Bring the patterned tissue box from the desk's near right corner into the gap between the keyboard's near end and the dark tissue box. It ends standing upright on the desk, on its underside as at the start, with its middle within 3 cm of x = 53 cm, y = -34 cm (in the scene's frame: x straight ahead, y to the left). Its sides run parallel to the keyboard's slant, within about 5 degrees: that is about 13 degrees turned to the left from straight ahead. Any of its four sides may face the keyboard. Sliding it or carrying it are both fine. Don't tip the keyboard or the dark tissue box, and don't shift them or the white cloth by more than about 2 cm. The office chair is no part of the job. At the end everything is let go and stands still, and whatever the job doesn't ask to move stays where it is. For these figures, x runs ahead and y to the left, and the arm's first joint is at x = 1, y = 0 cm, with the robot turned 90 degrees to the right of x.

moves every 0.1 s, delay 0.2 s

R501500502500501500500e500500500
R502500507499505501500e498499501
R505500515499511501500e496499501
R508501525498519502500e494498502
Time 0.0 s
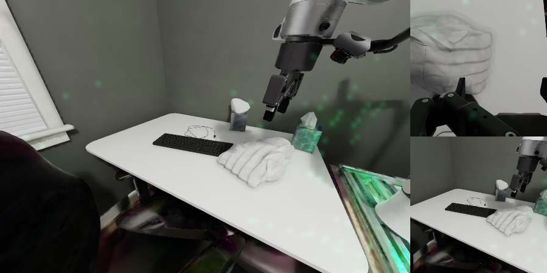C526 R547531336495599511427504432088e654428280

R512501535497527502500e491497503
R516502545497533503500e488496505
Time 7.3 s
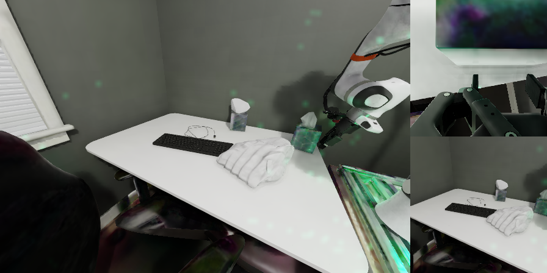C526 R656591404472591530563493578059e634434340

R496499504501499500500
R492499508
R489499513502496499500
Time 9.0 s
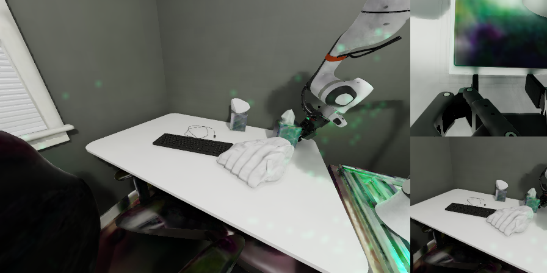C526 R632589425464588531525477594059e627438346

R457504508497491498500
R456504505497494498500
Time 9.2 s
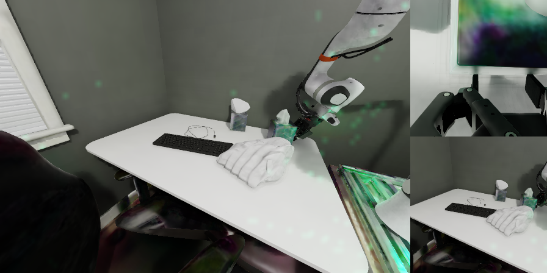C526 R626589428462588529518477595059e625439347

R456504503496497498500
R457504502496500497500
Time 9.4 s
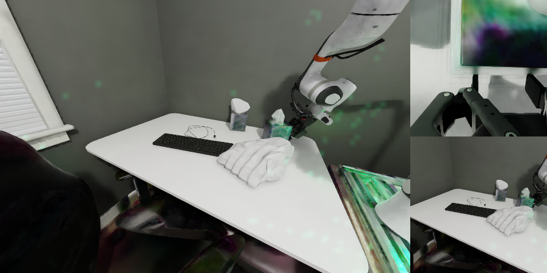C526 R619589429460588527515477596059e624440347

R459504501496502497500
R459504500496505496500
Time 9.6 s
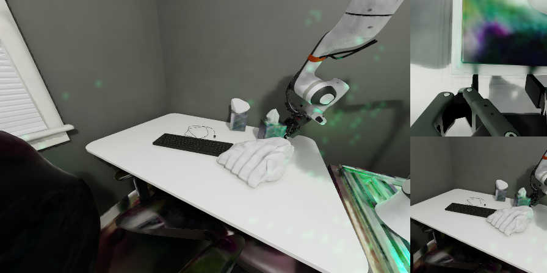C526 R612589429459587525513478597059e621440347

R459504500496508496500
R459503502496510496500
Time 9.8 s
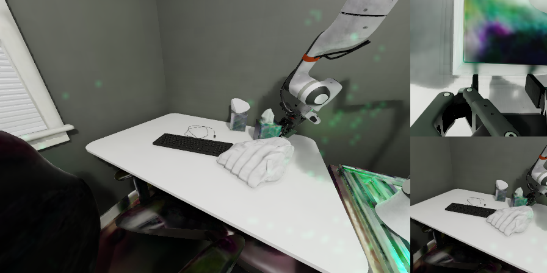C526 R605589429459588524514480597059e619440347

R458503504496511497500
R472503505497509497500
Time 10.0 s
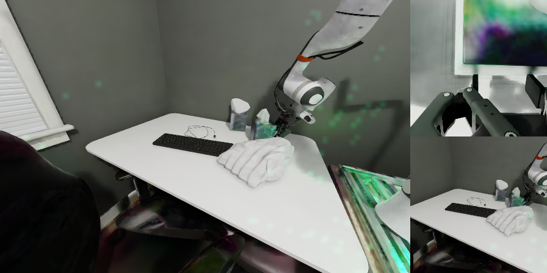C526 R599589429460588524517481597059e617441347

R475503506498508497500
R479503507498508497500
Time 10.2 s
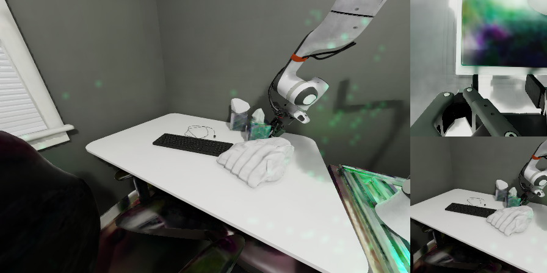C526 R592589429460589524520483596059e614441347

R482503507498508497500
R481503507499507497500
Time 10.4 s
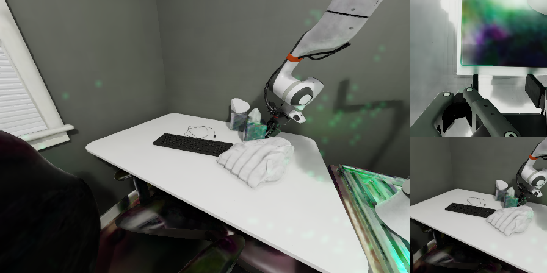C526 R589589430461589524523484596059e613442347

R483503506499506497500
R484503505499505497500
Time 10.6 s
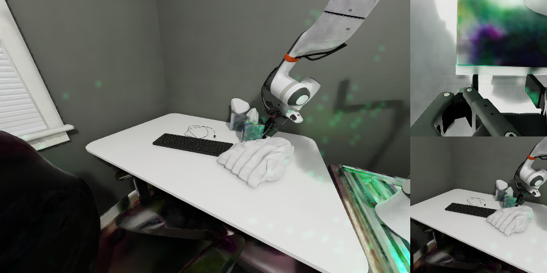C526 R586589431461589524525485596059e612442347

R488502505499505497500
R490502505499504496500
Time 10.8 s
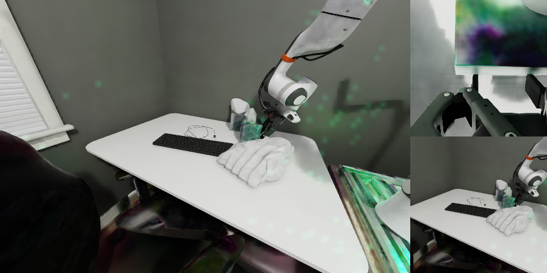C526 R584590431461589524527486595059e611443347

R491502505499503496500
R490502505500503496500
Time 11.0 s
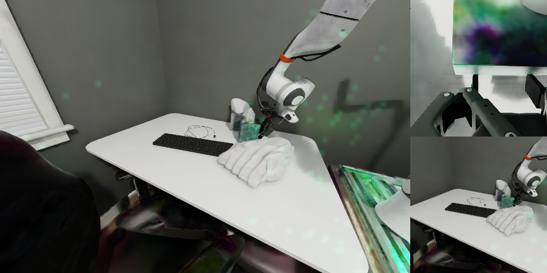C526 R582590432461589524528486595059e610443348

R490502505500503496500
R492502504500502496500
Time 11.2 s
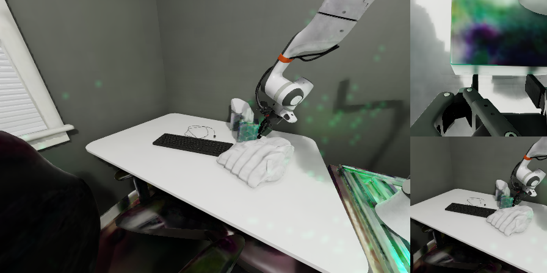C526 R581590432461589524529486595059e609444348

R495502503500502496500
R498502502500502496500
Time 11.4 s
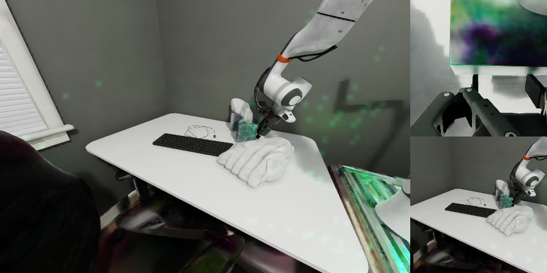C526 R579590433462589525529486595059e609444348

R499502502500502496500
R499502501500502496500
